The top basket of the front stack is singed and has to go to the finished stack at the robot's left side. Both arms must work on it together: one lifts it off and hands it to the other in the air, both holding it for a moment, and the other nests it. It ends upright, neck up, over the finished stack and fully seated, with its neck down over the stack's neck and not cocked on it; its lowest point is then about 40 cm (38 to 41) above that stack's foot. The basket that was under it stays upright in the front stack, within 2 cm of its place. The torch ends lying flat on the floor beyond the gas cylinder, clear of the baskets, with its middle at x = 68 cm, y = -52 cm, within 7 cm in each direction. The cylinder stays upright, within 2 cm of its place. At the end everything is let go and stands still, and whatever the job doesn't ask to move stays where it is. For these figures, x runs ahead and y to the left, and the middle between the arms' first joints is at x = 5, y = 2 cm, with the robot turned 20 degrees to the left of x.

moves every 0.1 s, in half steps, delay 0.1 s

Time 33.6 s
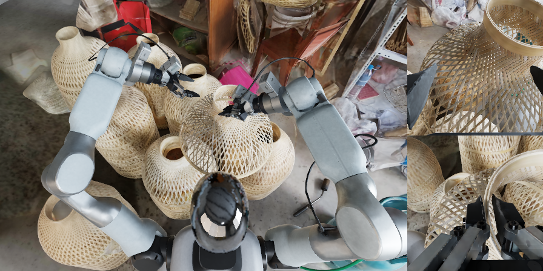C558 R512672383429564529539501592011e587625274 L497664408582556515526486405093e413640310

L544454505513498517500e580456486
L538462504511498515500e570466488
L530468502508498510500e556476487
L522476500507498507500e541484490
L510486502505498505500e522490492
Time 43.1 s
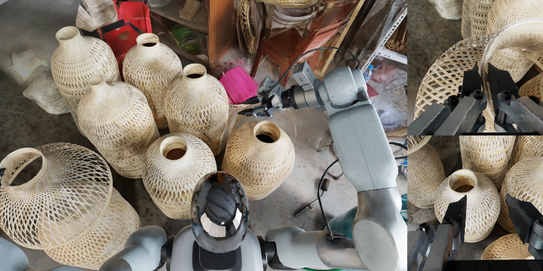C558 R529657377429564530539500592041e593628267 L334677328474564572595502532010e437633238

L474606446501488496491
L489622473500494498491
L507632497
L510626500
L510606502
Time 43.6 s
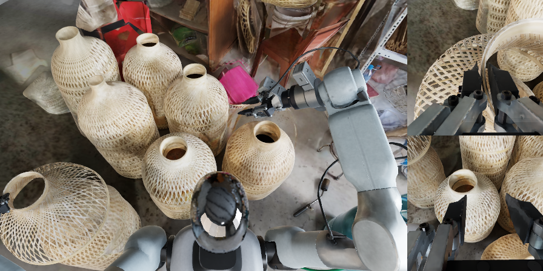C558 R529657377429564530539500592041e593628267 L330702320469563571592502538010e435637231

L510590502
L506564501
L506550499
L504526501
L504512501
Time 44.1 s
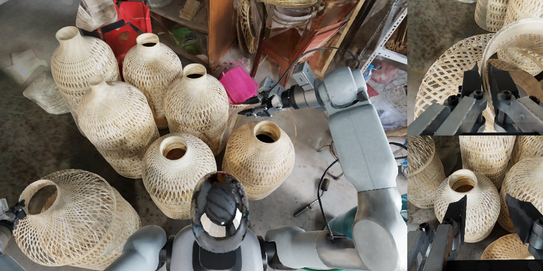C558 R529657377429564530539500592041e593628267 L331720320470564571592501538010e430641229

hold
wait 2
L502518502499500496491
L502532502497500493491
L501548504498500491491
L499556504497500493491
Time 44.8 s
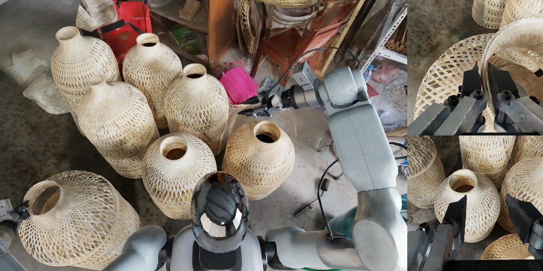C558 R529657377429564530539500592041e593628267 L331725321473566570593498538010e427642229

L502558502
L502552500
L502544500
L504536501
L504520501
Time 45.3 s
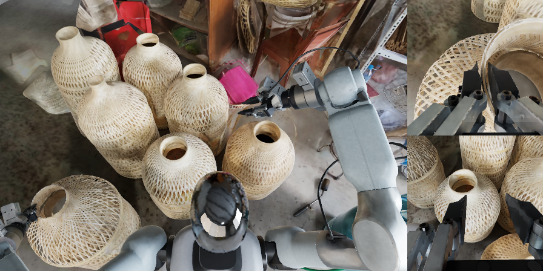C558 R529657377429564530539500592041e593628267 L331736321474567570593497538010e421644229

L502508500
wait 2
L500504500
L500508500
L500512500
L502510500
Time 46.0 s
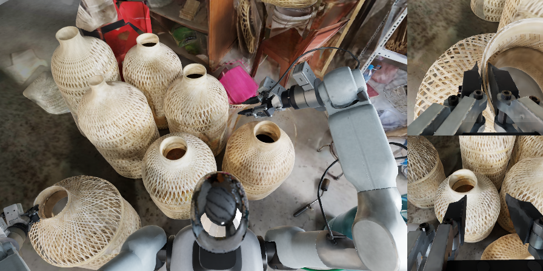C558 R529657377429564530539500592041e593628267 L331739321474566570593497538010e420645229

L502510500
L502512498
L502516498
L500500500
L500500500500500500491
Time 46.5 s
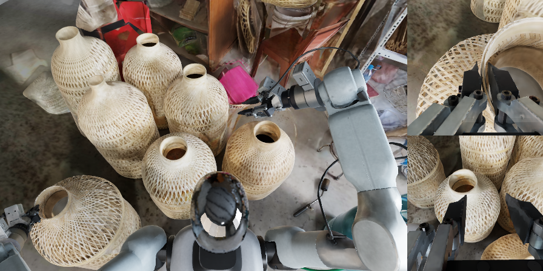C558 R529657377429564530539500592041e593628267 L331740322474566570593497538010e420646229

hold
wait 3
L500502500500500500531
L500502500500500500531
L500502500500500500527
L500502500500500500511
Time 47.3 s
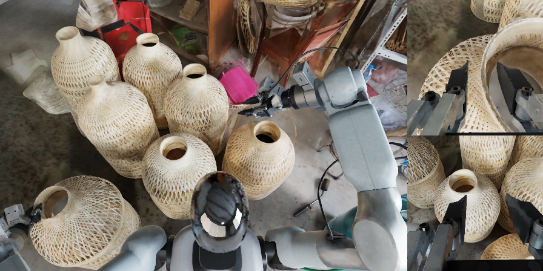C558 R529657377429564530539500592041e593628267 L331740322473566570593497538037e420646228

L502500500
L502500500
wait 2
L502484488
L507470477
L512450462
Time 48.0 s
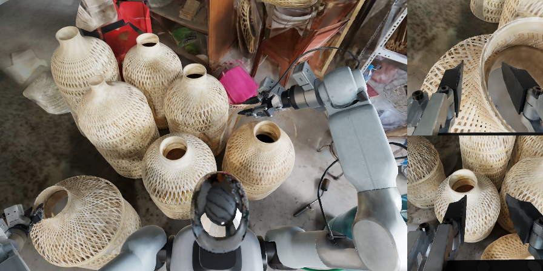C558 R529657377429564530539500592041e593628267 L332738320474566570593497537039e422645228

L517440455
L517430446
L517430446
L511438453
L508450461
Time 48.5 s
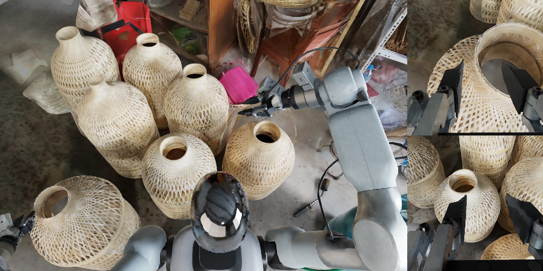C558 R529657377429564530539500592041e593628267 L337723309474566571593497537039e435642225

L504472478
L500488492
hold
hold
hold
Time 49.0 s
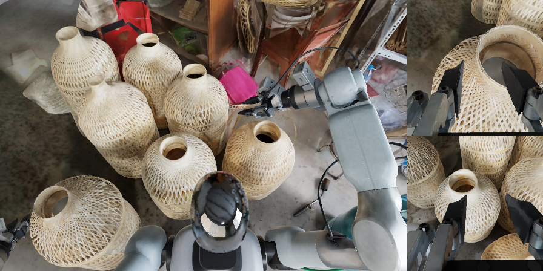C558 R529657377429564530539500592041e593628267 L337718305473566571593497538039e440641225

hold
hold
hold
hold
hold
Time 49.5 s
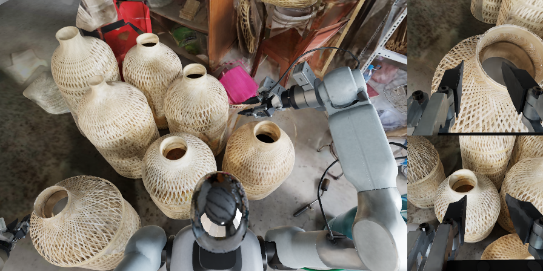C558 R529657377429564530539500592041e593628267 L338718305473566570593497538039e440641225

hold
hold
hold
hold
hold
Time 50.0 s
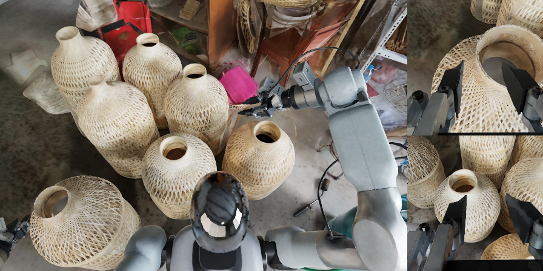C558 R529657377429564530539500592041e593628267 L338718305473566570593497538039e440641225

done
